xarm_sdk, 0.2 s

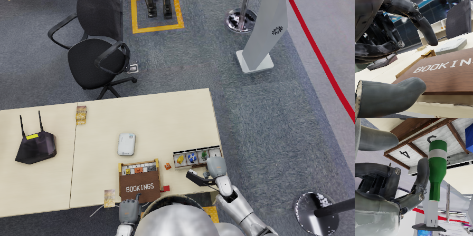R 400 -159 82, 21 8 -97, 91 34 23, 30, tips -50 146 34, -14 180 84, -19 120 31, -40 123 35, -59 115 34. L 246 175 73, 51 -3 -86, -86 4 -51, 48, tips 44 -116 95, 41 -168 121, 16 -111 61, -1 -116 67, -23 -112 66. Camera 35 -6 1305, 46 -1 -89, -6 -100 -2
right.set_servo_cartesian([400.2, -158.7, 81.6, 166.8, 0.2, 110.5])
right.set_gripper_position(429)
right.move_thumb(-50.4, 145.9, 33.6)
right.move_index(-13.6, 179.9, 84.1)
right.move_middle(-19.2, 120.3, 30.5)
right.move_ring(-39.7, 123.0, 35.3)
right.move_little(-58.9, 115.1, 34.3)
left.set_servo_cartesian([245.6, 175.5, 73.5, -149.3, -0.1, -92.7])
left.set_gripper_position(457)
left.move_thumb(44.1, -115.7, 94.5)
left.move_index(41.0, -168.1, 121.1)
left.move_middle(16.1, -110.8, 60.6)
left.move_ring(-1.3, -115.6, 67.1)
left.move_little(-22.6, -112.3, 65.9)

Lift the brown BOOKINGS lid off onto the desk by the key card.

right.set_servo_cartesian([400.1, -158.6, 81.6, 166.9, 0.1, 110.5])
right.set_gripper_position(467)
right.move_thumb(-50.0, 146.2, 33.6)
right.move_index(-13.5, 179.4, 84.1)
left.set_servo_cartesian([244.8, 174.7, 72.3, -149.2, 0.1, -93.1])
left.set_gripper_position(510)
left.move_thumb(44.1, -116.2, 93.7)
left.move_index(41.0, -168.0, 121.1)
